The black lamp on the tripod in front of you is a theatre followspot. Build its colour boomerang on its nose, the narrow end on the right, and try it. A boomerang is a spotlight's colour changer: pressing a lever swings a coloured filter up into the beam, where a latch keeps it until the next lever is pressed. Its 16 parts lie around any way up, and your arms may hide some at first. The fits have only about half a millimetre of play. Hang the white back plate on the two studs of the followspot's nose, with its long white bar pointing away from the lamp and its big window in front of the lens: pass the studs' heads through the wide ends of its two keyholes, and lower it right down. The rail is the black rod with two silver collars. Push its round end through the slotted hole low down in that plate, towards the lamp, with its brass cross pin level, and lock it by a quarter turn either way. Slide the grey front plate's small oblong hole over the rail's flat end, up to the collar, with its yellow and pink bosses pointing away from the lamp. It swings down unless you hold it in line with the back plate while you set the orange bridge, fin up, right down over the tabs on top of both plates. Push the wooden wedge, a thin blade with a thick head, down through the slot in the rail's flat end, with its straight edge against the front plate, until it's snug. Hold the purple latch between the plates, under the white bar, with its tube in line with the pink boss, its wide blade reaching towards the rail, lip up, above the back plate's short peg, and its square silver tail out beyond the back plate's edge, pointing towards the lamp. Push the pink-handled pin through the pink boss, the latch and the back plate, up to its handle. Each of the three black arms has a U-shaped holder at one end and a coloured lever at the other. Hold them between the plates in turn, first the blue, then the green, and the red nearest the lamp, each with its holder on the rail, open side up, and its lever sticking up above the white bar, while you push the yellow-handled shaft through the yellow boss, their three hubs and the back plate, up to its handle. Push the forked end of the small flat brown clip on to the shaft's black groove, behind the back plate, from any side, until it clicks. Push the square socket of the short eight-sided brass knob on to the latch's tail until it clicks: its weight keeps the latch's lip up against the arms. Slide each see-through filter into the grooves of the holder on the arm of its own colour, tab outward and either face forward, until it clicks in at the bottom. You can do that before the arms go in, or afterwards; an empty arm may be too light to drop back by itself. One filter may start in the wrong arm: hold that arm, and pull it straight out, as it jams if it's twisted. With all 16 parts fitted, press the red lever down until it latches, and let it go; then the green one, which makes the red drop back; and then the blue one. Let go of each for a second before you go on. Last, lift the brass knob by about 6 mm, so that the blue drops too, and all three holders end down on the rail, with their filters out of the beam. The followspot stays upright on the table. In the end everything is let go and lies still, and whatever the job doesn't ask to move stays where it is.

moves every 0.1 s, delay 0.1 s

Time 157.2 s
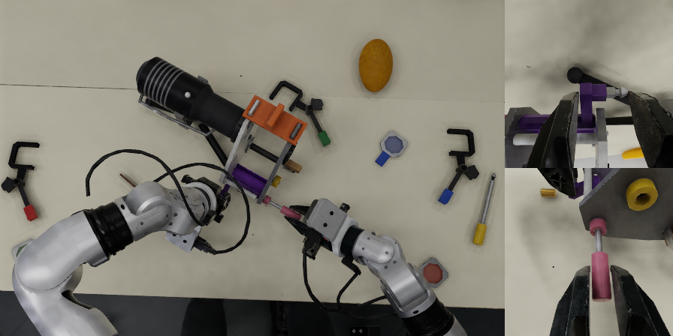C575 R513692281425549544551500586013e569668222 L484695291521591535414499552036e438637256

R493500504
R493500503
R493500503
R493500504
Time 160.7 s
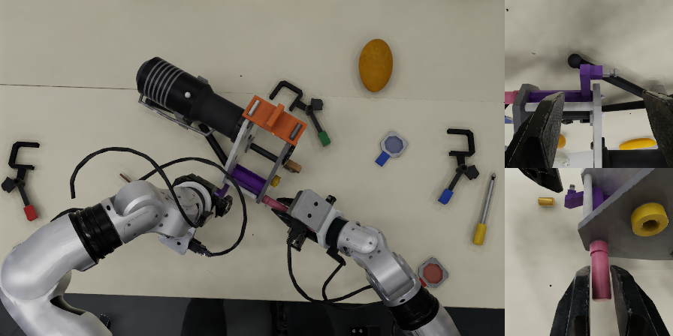C575 R508692284425549544551500586012e566670227 L482687290520591536414499551058e437632254

hold
R498500500
R498500500
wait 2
R499500500
R500500499
R500500500500500500523
R500500500500500500523
R501500500500500500518
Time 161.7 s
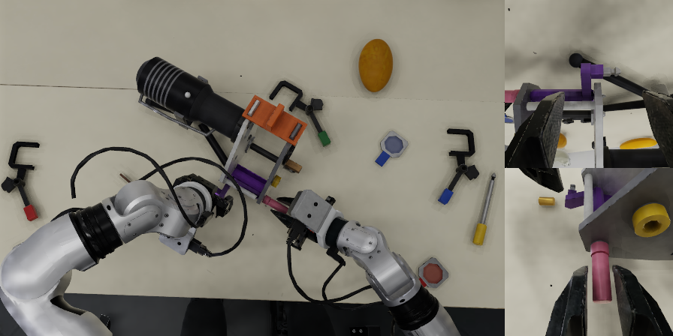C575 R508692284425549544550500586024e566670227 L483687290521591536414499552058e437632254

hold
hold
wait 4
R505492498
R510484495
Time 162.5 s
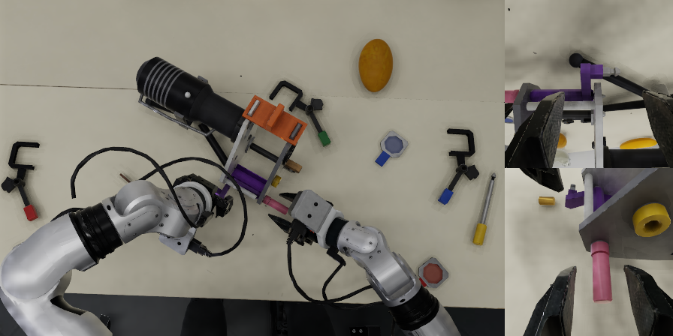C575 R509692284425550544550500586034e566670226 L483687290521591536414499552058e437632254

R514476494502499499500
R515473494504496499500
R517480496508491494500
R519487497510487491500
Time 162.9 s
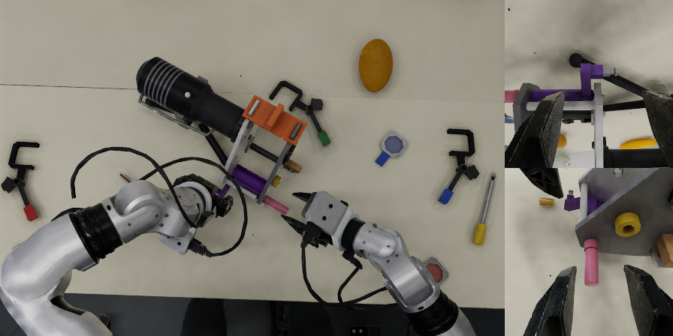C575 R514686283426551544548495587034e570666225 L483687290521591536414499552058e437632254

R520495498512485488500
R523500501512486485500
R525505502510487483500
R527509502509488482500
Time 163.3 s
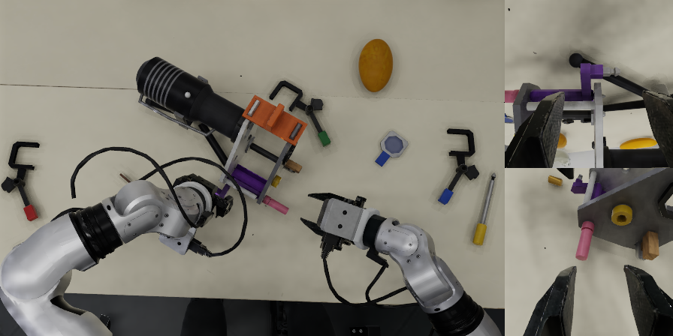C575 R521684281427557537531479593034e575659224 L483687290521591536414499552058e437632254

R529510503509488481500
R530511503509489480500
R532511503507490480500
R533511504507490479500
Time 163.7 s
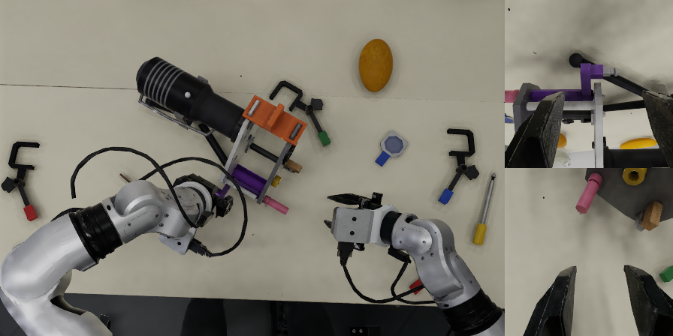C575 R530687281435568533513467594034e578654224 L483687290521591536414499552058e437632254

R534510504507490479500
R535511504506490478500
R537510504506491478500
R538509505506491478500
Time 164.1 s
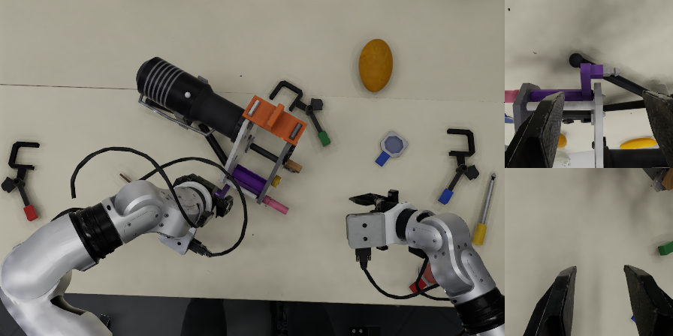C575 R542691281451582530490460591034e579649224 L483687290521591536414499552058e437632254

R539508505505492478500
R539507505504492478500
R539506505504492477500
R540506505504491477500
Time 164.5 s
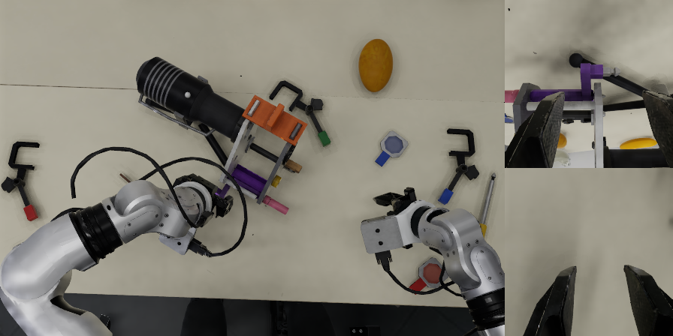C575 R554694282470591530469461587034e580646224 L483687290521591536414499552058e437632254

R540505505504491477500
R541504505503491477500
R540503506503491477500
R540502507502491477500
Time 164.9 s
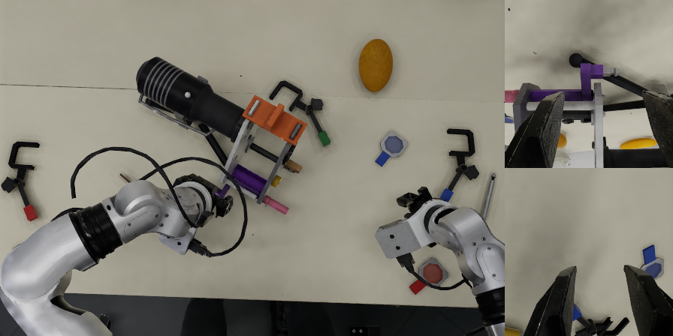C575 R567696283491595530450469581034e580644225 L483687290521591536414499552058e437632254

R539502507502490477500
R537502507501490478500
R526501505501493485500
R522502506501493487500
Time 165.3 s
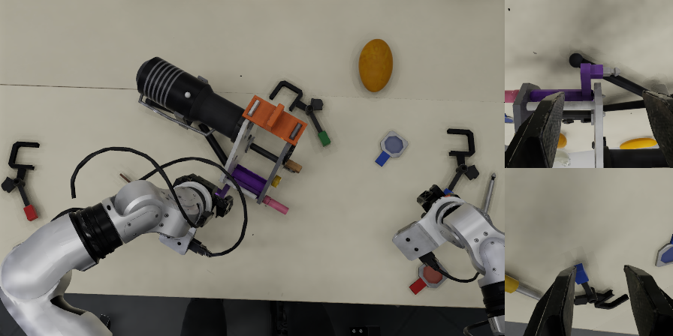C575 R578697284510594531433483573034e580643226 L483687290521591536414499552058e437632254

R519503506501492488500
R520502508501492487500
R517504506500494489500
R513505505499495491500
